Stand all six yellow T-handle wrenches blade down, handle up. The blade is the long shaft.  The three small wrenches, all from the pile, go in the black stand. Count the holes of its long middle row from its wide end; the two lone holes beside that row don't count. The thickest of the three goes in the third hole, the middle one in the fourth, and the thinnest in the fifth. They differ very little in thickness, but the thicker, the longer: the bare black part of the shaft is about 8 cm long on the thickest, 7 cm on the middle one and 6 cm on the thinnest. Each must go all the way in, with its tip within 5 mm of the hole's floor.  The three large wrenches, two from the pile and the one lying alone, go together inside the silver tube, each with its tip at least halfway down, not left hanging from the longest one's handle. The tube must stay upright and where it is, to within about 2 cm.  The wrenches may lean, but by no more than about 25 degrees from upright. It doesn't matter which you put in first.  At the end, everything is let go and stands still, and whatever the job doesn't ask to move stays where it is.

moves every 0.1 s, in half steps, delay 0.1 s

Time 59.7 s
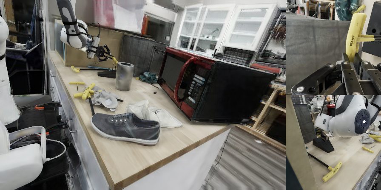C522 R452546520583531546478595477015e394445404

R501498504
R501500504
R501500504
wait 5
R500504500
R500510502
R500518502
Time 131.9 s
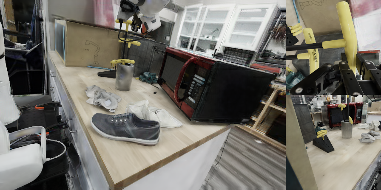C522 R484488461469528591508406532020e395433365

R518562498
R520580497
R520598495
R520612495
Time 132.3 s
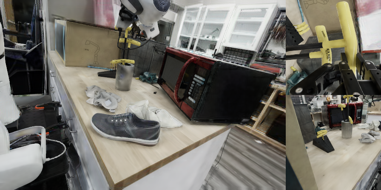C522 R484498460469528591508405531020e398434368

R518618496
R518616496
R516610496
R514586496
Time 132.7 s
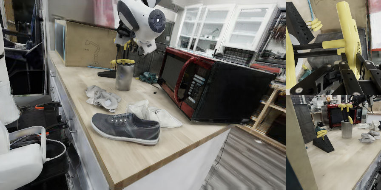C522 R485515459471529591508406532020e403436373

R512566496
R510542497
R510526497
R508514499
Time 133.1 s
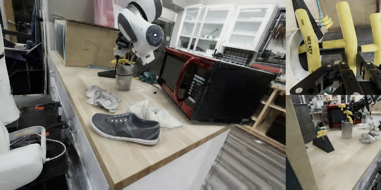C522 R486524459471529591508406533020e406438377

R508506499
R506502499
R506500501
R506500501
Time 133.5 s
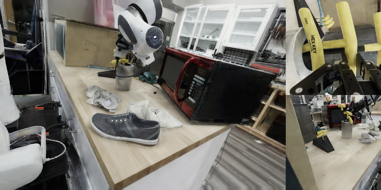C522 R486524459471529591508406532020e407438378

R506502501
R506504501
R506502501
R506500503
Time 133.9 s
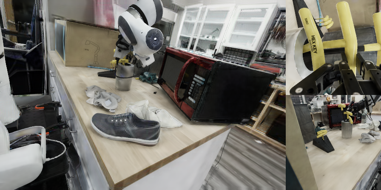C522 R486525458470528591509405531020e408439378

R505500503
hold
hold
hold
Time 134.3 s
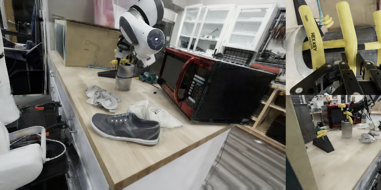C522 R487525459470528591508405532020e408439379

hold
hold
R500498498500502502514
R500498498500502502509
R498498498500500500509
